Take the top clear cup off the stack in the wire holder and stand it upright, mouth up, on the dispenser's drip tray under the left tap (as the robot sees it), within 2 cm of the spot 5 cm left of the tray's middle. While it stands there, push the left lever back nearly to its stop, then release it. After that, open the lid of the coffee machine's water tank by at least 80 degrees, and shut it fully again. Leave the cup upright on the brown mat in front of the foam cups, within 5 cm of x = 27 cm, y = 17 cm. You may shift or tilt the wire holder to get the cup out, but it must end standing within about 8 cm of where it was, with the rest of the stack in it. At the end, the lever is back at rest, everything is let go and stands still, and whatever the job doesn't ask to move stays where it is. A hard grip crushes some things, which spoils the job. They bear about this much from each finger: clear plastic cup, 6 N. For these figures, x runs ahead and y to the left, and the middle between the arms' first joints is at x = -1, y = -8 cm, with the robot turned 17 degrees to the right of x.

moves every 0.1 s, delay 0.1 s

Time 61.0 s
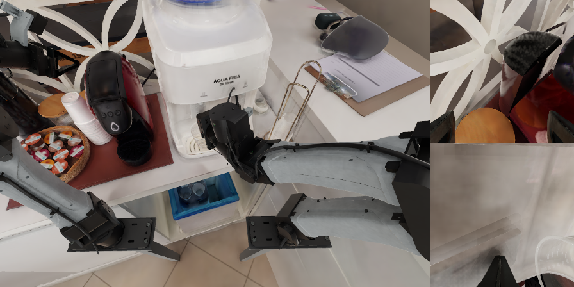C556 R488599345451532581522595476000 L400578377544554572586498449072

R499493502502500502500 L506495502501502498500
R499493502502500502500 L503499500
R499493502502500502500 L501501499
R499493502502500502500
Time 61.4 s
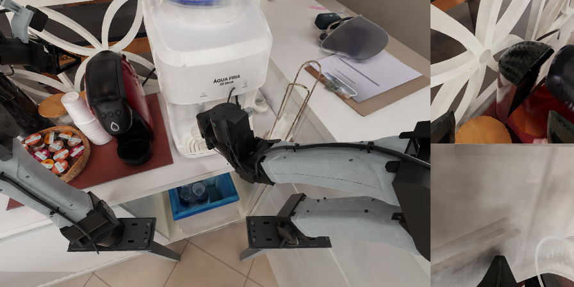C556 R488599345451532581522595476000 L401577377546552572585498447072

R499493502502500502500
R499493502502500502500
R499493502502500502500
R499493502502500502500
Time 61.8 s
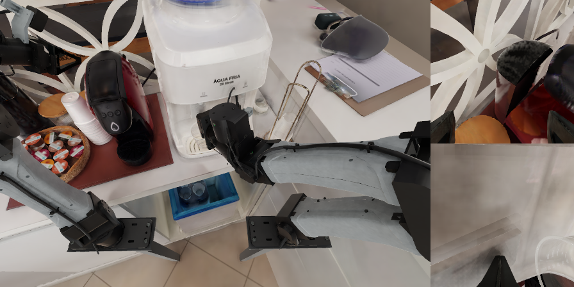C556 R488599345451532581522595476000 L401577377546552571585497447072

R505491490502500502500 L501513508502501498460
R511489479502500502500 L503525515504501497460
R512490477 L503528516505502497460
R516502473500501497500 L504533520506502496467
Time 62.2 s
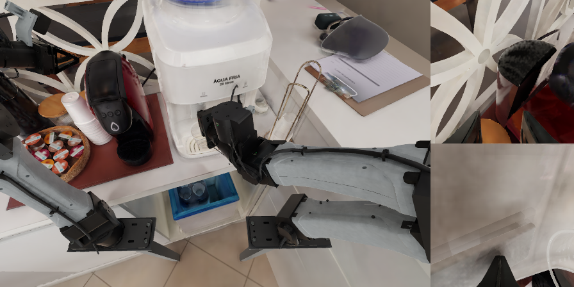C556 R489590342448522582515597483000 L402583379549551571584496446024

R519525472496501490500 L503531524509501496476
R519537476493501487500 L503523521508501497500
R517543482495500480500 L506519521507501498500
R513553486496498472500 L508511522507500499500
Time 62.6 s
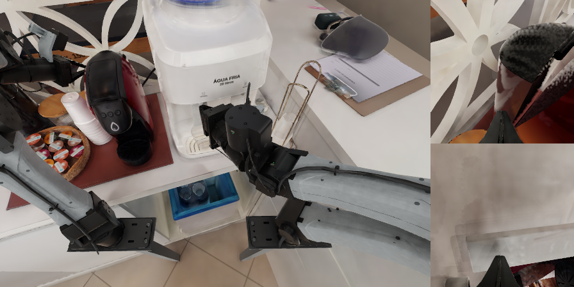C556 R492583337448515584511599490000 L403592385551546573583495444000

R510562486497495465500 L512507518505500499500
R509563485499493463500 L514506515503500499500
R509560486500492462500 L511503510
R508559485501492462500 L509502507
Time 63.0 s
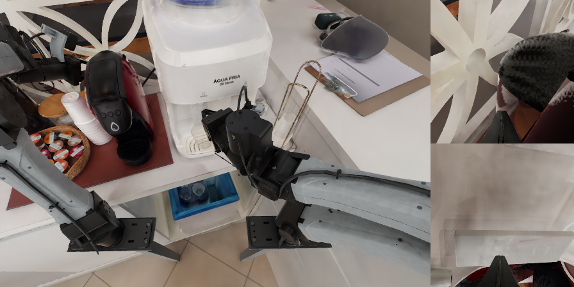C556 R492588336449521583533594497000 L408593390553542573582497442000

R508557485501491462500 L508503504
R508558485501491462500 L506502503500497500500
R509558486501491462500 L506502502
R508558485501491461500 L506501501
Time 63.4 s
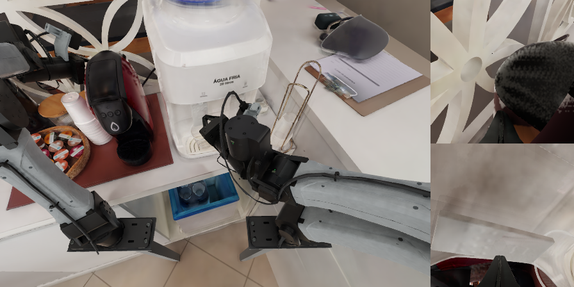C556 R492592334449525582555583509000 L409593391553541574582496443000

R508558485501491461500 L506501500
R509557485501491461500 L506500500
R511558485502492461500 L506500499
R512557485502492462500 L506499499
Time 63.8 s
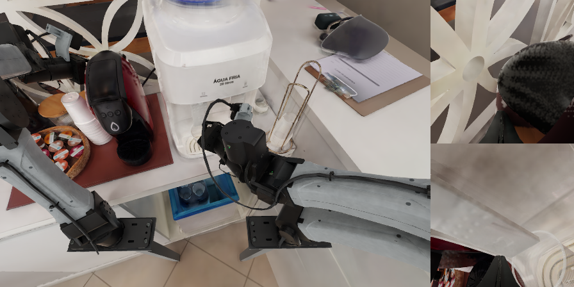C556 R491597333450530581573565521000 L409594391552542575583497444000

R512556485502492462500 L506499498
R513553486503492463500 L506499498
R513551486503492463500 L505499498
R514552485503492463500 L505499498
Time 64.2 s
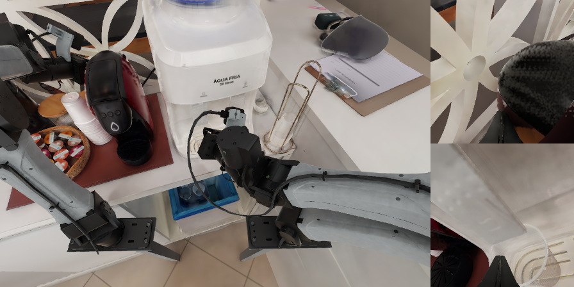C556 R491602331452535581585542532000 L409594391550542576584498446000

R514550486503492465500 L505499498
R514549486502493467500 L505499498
R515546487501494470500 L505499498
R514544486500494471500 L505499498
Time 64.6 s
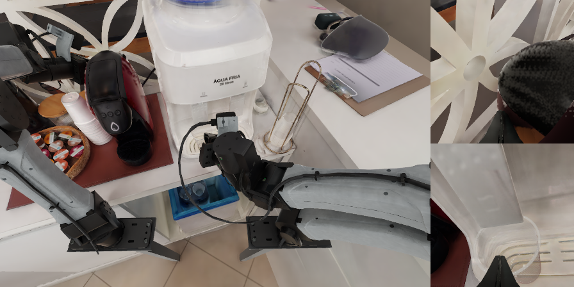C556 R490607330455538581589519541000 L409594391550542576584498446000

R516544487501495472500 L505499498
R516544486500495472500 L505499498
R517542487498497477500 L505499498
R516538488496498482500 L505499498
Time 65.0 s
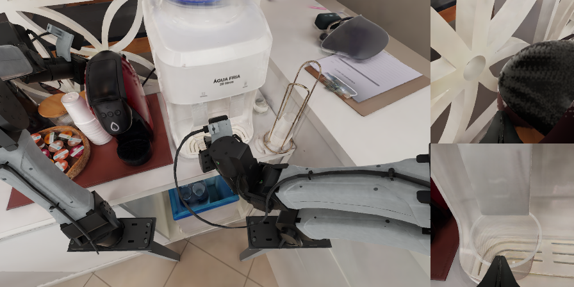C556 R490609329457540581589503546000 L409594391550542576584498446000

R516537489495499485500 L505499498
R516537489494499486500 L505499498
R516536488494500487500 L505499498
R516536488493500488500 L505499498
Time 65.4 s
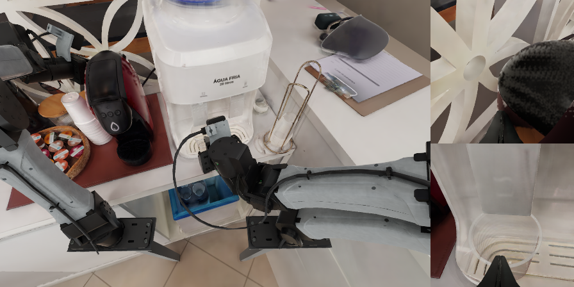C556 R491610329458540581589499546000 L409594391550542576584498446000

R514532490494500489500 L505499498
R511524493495500492500 L505499498
R507514496497500495500 L505499498
R503507498498500497500 L505499498
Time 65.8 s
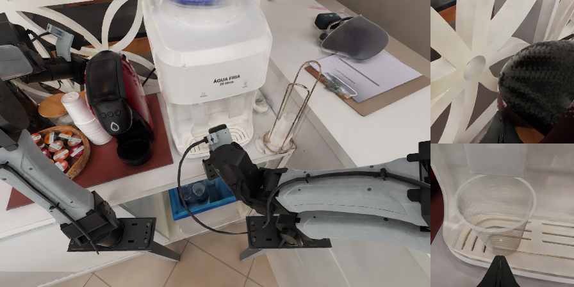C556 R494618326462547579588493547000 L409594391550542576584498446000

R501502499 L505499498
L505499498
L505499498
R499497501 L505499498
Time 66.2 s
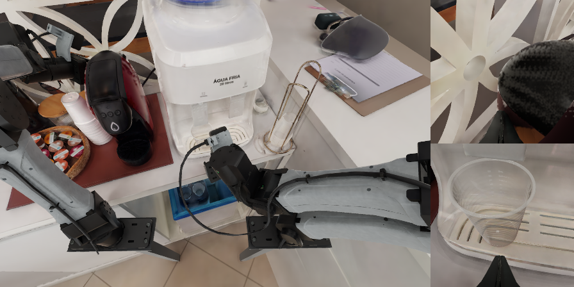C556 R495619326463549579588492547000 L409594391550542576584498446000

R498497501 L505499499
R498497501 L505499498
R499497501 L505499498
R499497501 L505499498
R499497501 L505499498
R499497501 L505499498
R499497501 L505499498
R499497501 L505499498
R499497501 L505499498
R499498501 L505499498
R499498501 L505499498
R499498501 L505499498
R499498500 L505495499
R499498500 L505492500
R499498500 L505488500
L505484500
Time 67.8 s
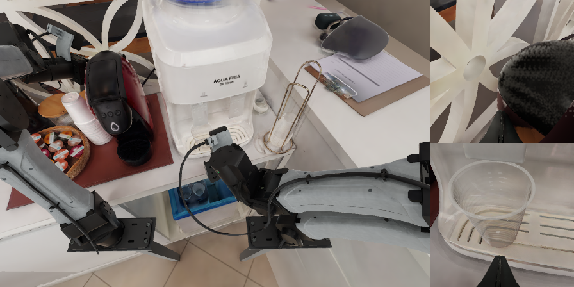C556 R495618326462549579588492547000 L409594391550543575584498446000

L505480501
L506475501502502499500
L505472502503503499500
L505469503504503500500
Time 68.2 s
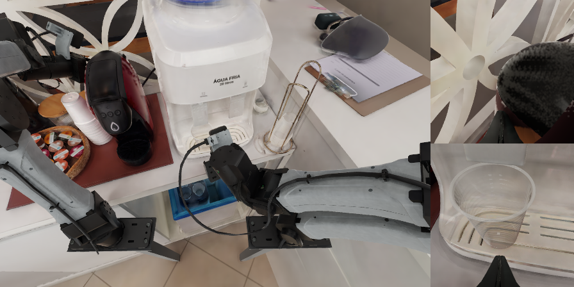C556 R494618326462548579588492547000 L409593391549545574585495447000

L505466503505503500500
L504465503506503500500
L504465503506503500500
L504463503506503500500
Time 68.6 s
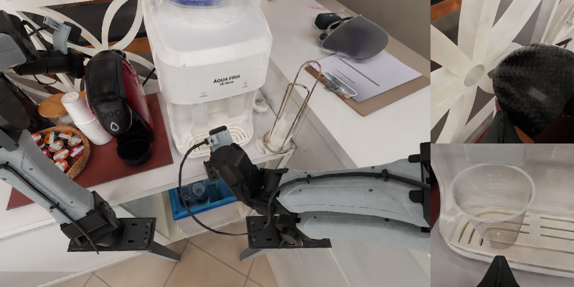C556 R494618326462548579588492547000 L409589391550546574584494447000

L504464501506503500500
L505467499505503500500
L505474499504503500500
L504480499504502499500
